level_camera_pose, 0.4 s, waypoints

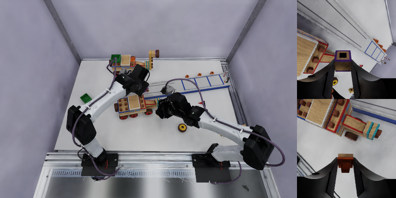R 44 807 407, -60 58 54, 78 29 55, 31. L -41 761 525, 6 79 60, 59 -52 62, 31. Camera 960, -2 86 51, 100 2 0
R511702352440558554578529555031 L490690381506579560559448562031

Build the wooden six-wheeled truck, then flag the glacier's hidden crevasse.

R517707339457586527550498587000 L490690381506579561559448562000
